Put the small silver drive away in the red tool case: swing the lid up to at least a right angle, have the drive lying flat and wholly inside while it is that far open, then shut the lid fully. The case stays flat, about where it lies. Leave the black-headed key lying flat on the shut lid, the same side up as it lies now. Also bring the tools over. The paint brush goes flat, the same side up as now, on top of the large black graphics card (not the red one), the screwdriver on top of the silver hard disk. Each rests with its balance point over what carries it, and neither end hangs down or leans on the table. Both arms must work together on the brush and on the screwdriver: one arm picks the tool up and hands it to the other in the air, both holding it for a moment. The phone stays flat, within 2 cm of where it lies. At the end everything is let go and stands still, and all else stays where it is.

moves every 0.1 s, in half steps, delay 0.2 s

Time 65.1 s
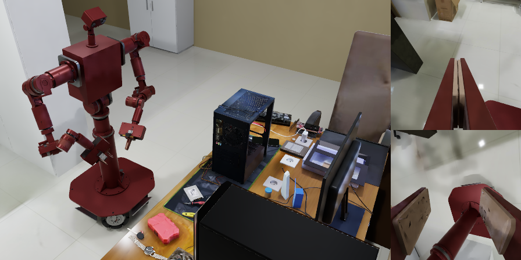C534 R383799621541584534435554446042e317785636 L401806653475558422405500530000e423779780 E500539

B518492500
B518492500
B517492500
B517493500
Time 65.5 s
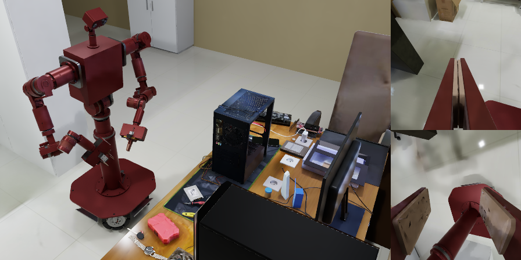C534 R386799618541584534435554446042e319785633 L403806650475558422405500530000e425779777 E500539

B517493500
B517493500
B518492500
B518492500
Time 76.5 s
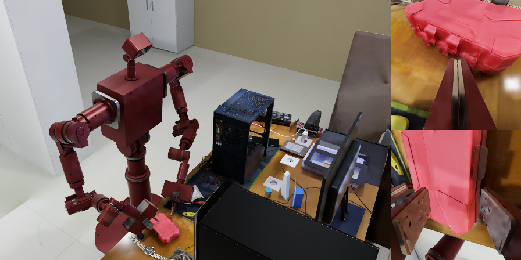C534 R453810520542584535435554447042e381787538 L471815536476558422405500530000e495771665 E500539

R507500507 L492500491e516486487
R506500506 Le524486493
R506500506
R505500504
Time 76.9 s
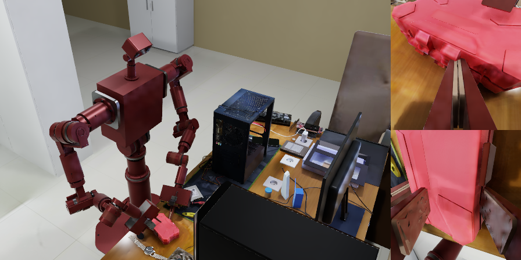C534 R455812521541584534434554447043e382787539 L469816532476558422405500530000e495768660 E500539

R502500503
Le509496499
Le509496499
hold
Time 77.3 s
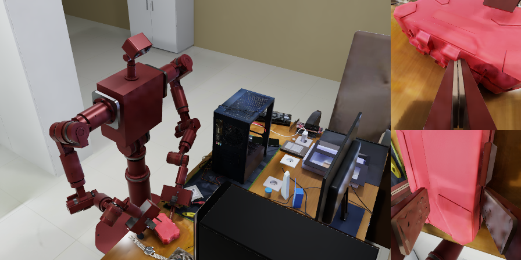C534 R455812521541585534434553448044e382787539 L470816531476558422405501530000e497767659 E500539

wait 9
R503498505
R504498507499500498500 L496498501499500503500
R503492505 L496498501
R502488503 L497498499e517490496
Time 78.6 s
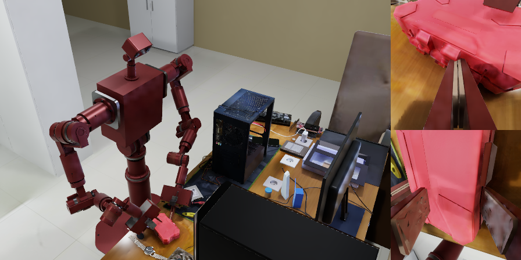C534 R455812521541585534433553448044e382787539 L470816531476558422404500530000e498766659 E500539

R502478503 L497496499e521488496
R505468504 L500494500
R509464506 L499494498
R508464509 L497496499
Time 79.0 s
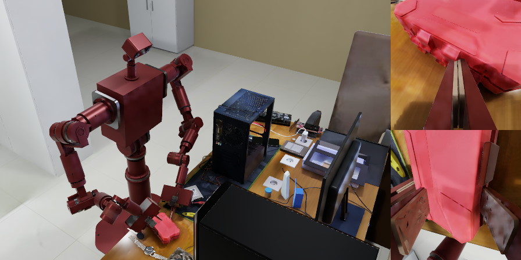C534 R455809521541585534433553448044e384787539 L470816532476558422404499529000e500765659 E500539

R511466509 L497494499
R512468511 L497494499e517490496
R516470513 L497494499e518488495
R517470515 L499494498
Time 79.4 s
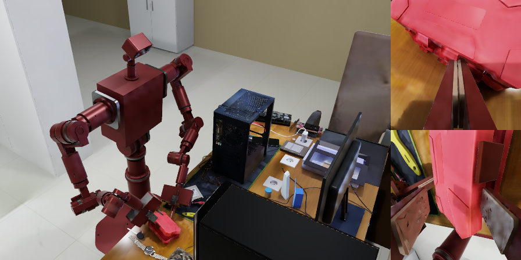C534 R457801523541585534434553448044e389786537 L470816532476559423404499529000e501765659 E500539

R516476513 L499494498
R512482511 L496494498
R499482498 L504494507
R488480489 L512492514
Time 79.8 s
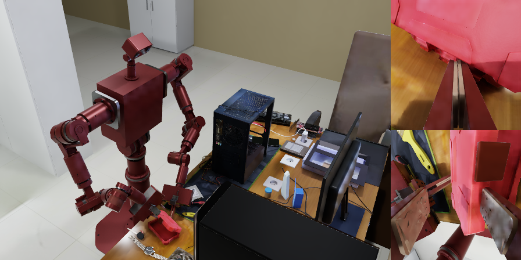C534 R460796526542584534434554447044e394784536 L470816532476559423404500529000e504764659 E500539

R482488483506500491500 L504486531e530508528
R480496480512502485500 L492482546e528516539
R483516485517502482500 L486476562
R486528490521500477500 L476470573
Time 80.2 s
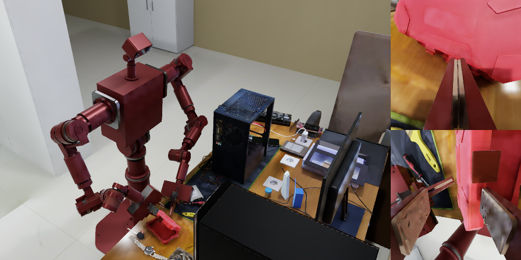C534 R459792524545581537437559449043e393784536 L470812536475557422405499530000e507765663 E500539

R501532504514500486500 L495470590504502499500
R514532514 L512472602508502497500
R517524515 L532474606509500496500
R512518511 L539476609509502496500
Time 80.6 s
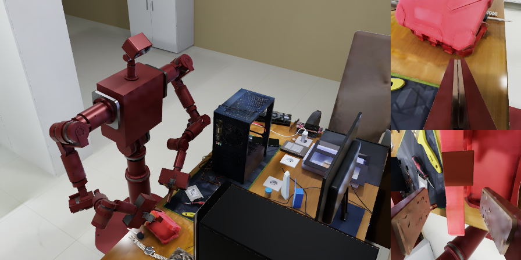C534 R457798523555571545445571456043e385786540 L467805553474559423405499532000e512770675 E500539

R506510506500500500460 L532484580508502497500
R501504502500500500460 L522490550
R500500500500500500483 L510494522
R500500500500500500483 L504500507
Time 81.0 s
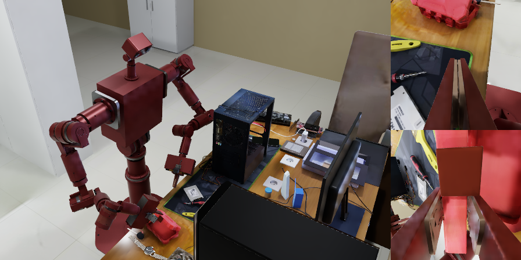C534 R459801524555570545446571455018e385787542 L473800573475563427405499532000e522770688 E500539

R500500500500500500483
hold
R506496506492500513490 L508502526502502499500
R511490509482500524490 L517502551503506498500
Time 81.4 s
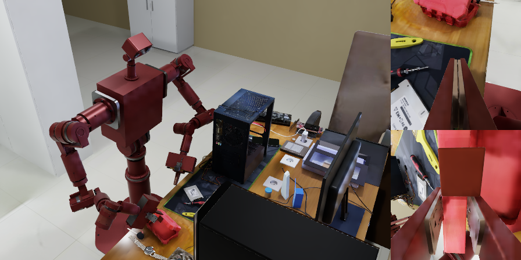C534 R459801525555570545446571455018e386787542 L474800574475564427405499532000e523770691 E500539

R518486512475500531490 L527502576504508499500
R522486514470498537490 L530502588504510499500
R524486518468498538490 L533504591505510497500
R527486518467500537490 L533502591505510497500e520486590
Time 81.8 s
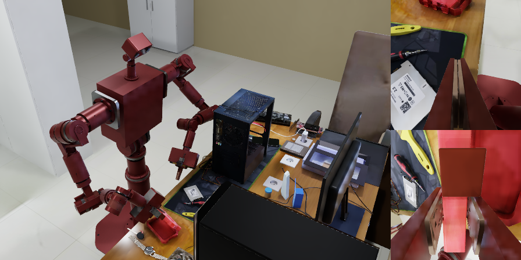C534 R462799527537588531432548445017e395783538 L478800588471566431408499539000e529768702 E500539

R528490520469500536490 L532502594504510499500e513484595
R528492520469498536490 L530504595504508499500
R528496520468498538490 L531502592503508498500
R528498520468500538490 L531502593504510499500
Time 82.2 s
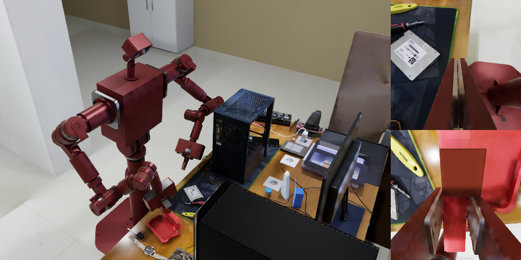C534 R467797531514598512424518438017e410777536 L484800605467568435411500545000e532765719 E500539

R525500519469500536490 L524506593507508503500
R525502519470498535490 L521506589506508501500e375564555
R519502514478498524490 L512504564504506502500
R513500508486498514490 L505502540
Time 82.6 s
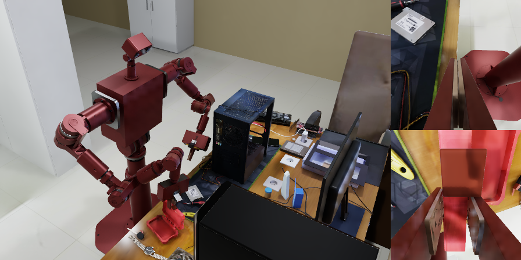C534 R472798535485598489424482438017e425769539 L491800625464571439415502552000e519771736 E500539

R505500504494500506490 L504500517e471514500
L498502504
Le509496499
Le511496498
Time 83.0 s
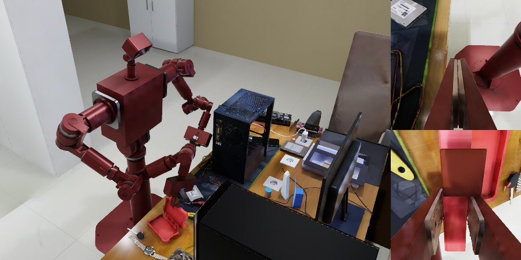C534 R475798537475595481427469439017e431764542 L492801633462571440415499553000e505777741 E500539

hold
hold
hold
R500500500500500500520
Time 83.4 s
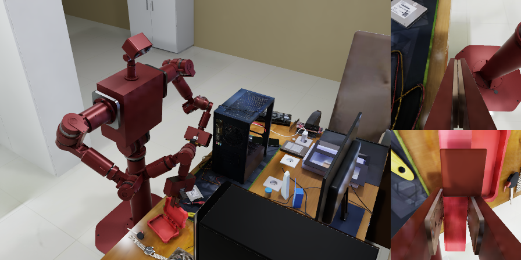C534 R475798537475595481427469439017e431764542 L492801633463571440415500553000e506776741 E500539

R500500500500500500520
R500500500500500500512
hold
hold
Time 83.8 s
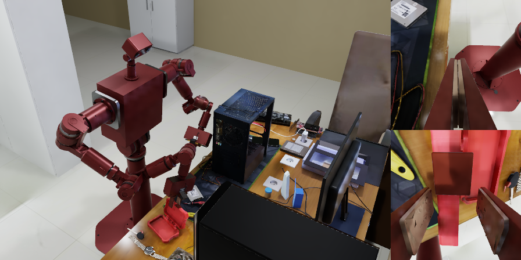C534 R475798538476595481427469439037e431764542 L492801633463571440415500553000e506776741 E500539

hold
R505478504
R511454509
R533454528504506495538
R552462542507512488538
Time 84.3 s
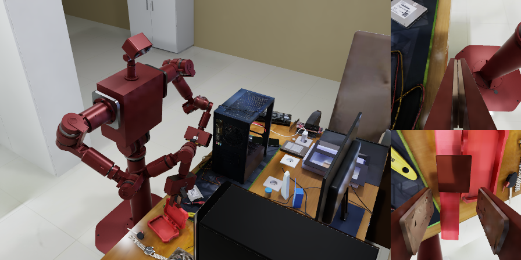C534 R476793538476595481427469439037e434761544 L492801633463571440415500553000e506776741 E500539

R560494568511516483513
R562524586513518480500
R543550598512516482500
R528564604512514485500
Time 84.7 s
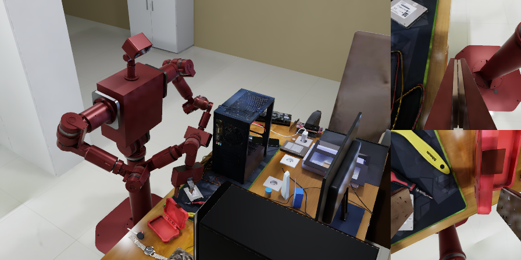C534 R487790549484598488419480446075e438757550 L492801633463571440415500553000e506776741 E500539

R521566601512512485500
R520564599510512486500
R513548570506508491500
R507530543504504495500
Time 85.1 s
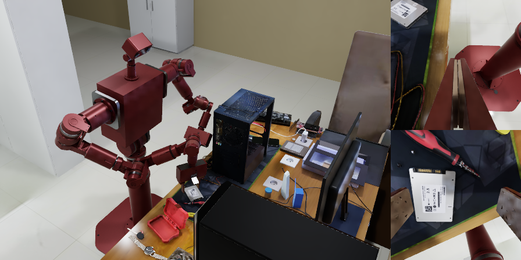C534 R494805573497600498410496456074e434761562 L492801633463571440415500553000e506776741 E500539

R504514521
R502504506
hold
hold
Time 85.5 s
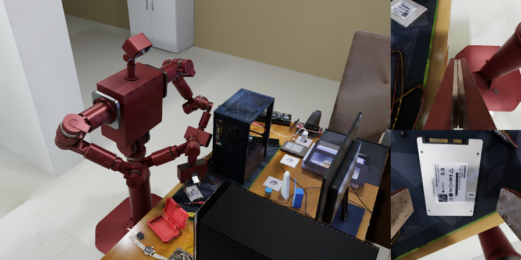C534 R495809578499600500410499457074e432763562 L492801633463571440415500553000e506776741 E500539

hold
R502512499
R504522499502502499500
R507530500502504499500
R507534500502506499500
R504526499e499506484
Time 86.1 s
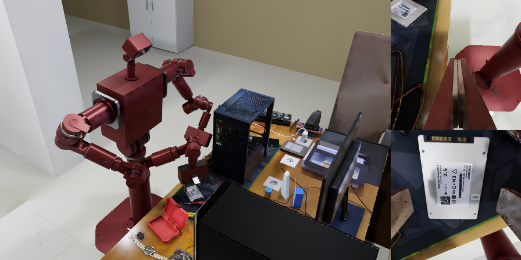C534 R496811579499600500409500458074e432763562 L492801633463571440415500553000e506776741 E500539

R503516501e503502479
R502506499
hold
hold
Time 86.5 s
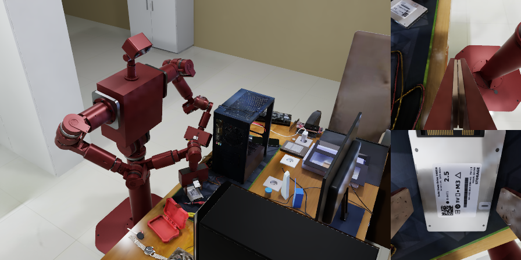C534 R497816579500600501408500460074e431764560 L492801633463571440415500553000e506776741 E500539

hold
R499504498497502499500
R499508498
R497512499
R499514498
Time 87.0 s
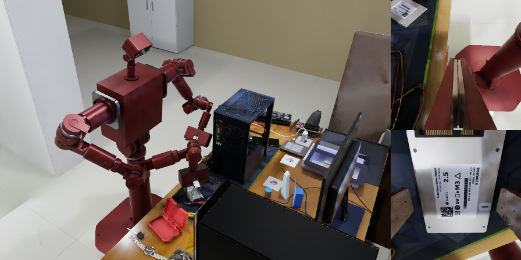C534 R497817579500600500408500461074e431764560 L492801633463571440415500553000e506776741 E500539

R499514498
R500512500e502500484
R500506500e504500485
hold
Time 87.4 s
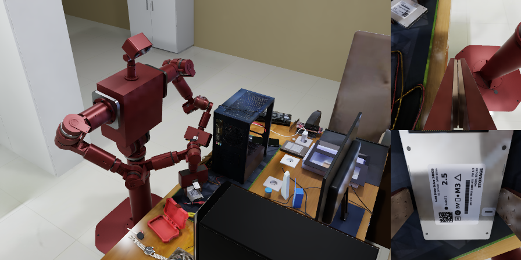C534 R496820579500600500408500461074e430765560 L492801633463571440415500553000e506776741 E500539

R500500500500500500460
R500500500500500500460
R500500500500500500460
R500502500500500500460
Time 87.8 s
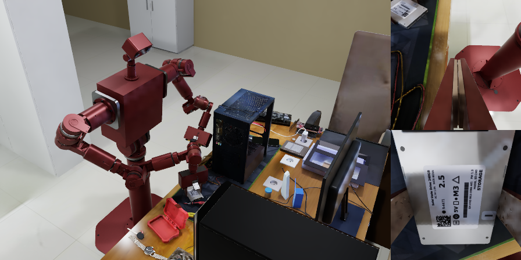C534 R496820579500600500408500461070e431765558 L492801633463571440415500553000e506776741 E500539

R500500500500500500460
R500488500
R500476500
R500452500
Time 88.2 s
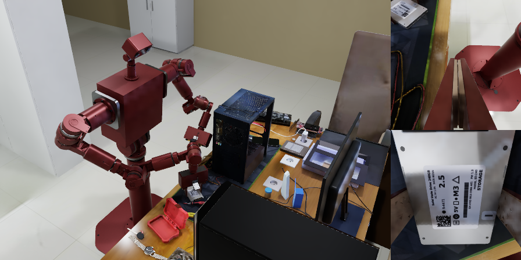C534 R497820579500600500408500461070e431765558 L492801633463571440415500553000e506776741 E500539

R500432500
R500432500
R501440502
R501466502
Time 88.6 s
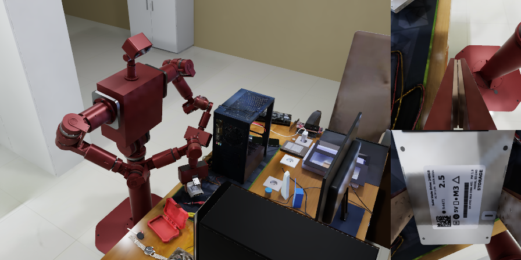C534 R496809578500600499408500461070e433762558 L492801633463571440415500553000e506776741 E500539

R500490500
hold
hold
hold
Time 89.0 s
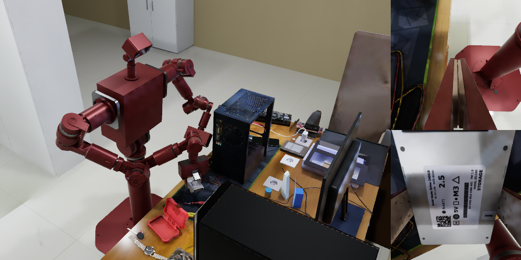C534 R497803578500600499408500461070e435760557 L492801633463571440415500553000e506776741 E500539

R477478479500494500490
R452456460502488499490
R435448435503486498490
R428448423503484498490
R434464404501486497490
R444480393501486497490
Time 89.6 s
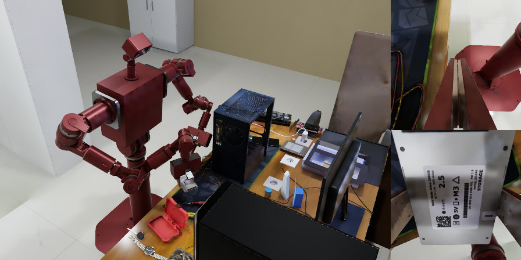C534 R486793569502600501412502453070e432764549 L492801633463571440415500553000e506776741 E500539

R449492383502488499490
R451498379502488499490
R451502379501488497490
R452504381501490497490
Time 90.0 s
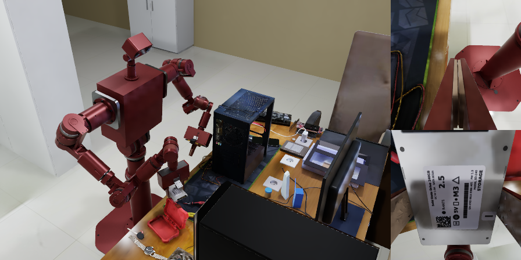C534 R474789546503600503418504443070e424768531 L492801633463571440415500553000e506776741 E500539

R461530408502492499490
R471556438502494499490
R479574468
R487582487
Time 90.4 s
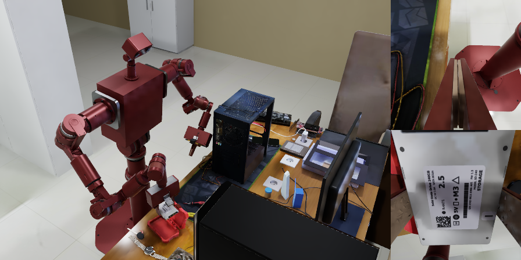C534 R465793524505600504422506437070e412770516 L492801633463571440415500553000e506776741 E500539

R494572499
R499560503
R501542502
R500528500
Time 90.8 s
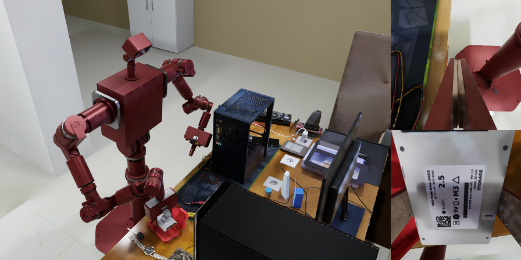C534 R464808523505600505423507436070e402776516 L492801633463571440415500553000e506776741 E500539

R500514500
hold
hold
hold
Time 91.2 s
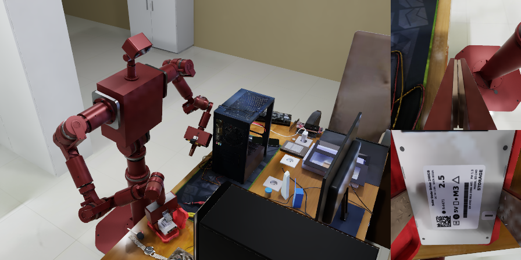C534 R464813523505600505423507436070e400778517 L492801633463571440415500553000e506776741 E500539

R499502498498498501490
R498504497498498504490
R496506498
R496506498497498502490
R496506498495498503490
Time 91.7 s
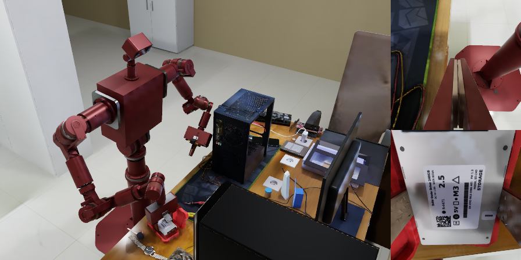C534 R463814522504600504423505436070e400778517 L492801633463571440415500553000e506776741 E500539

R498506497
R499502498499500503514
R500500500501500502506
R501500502500500500505
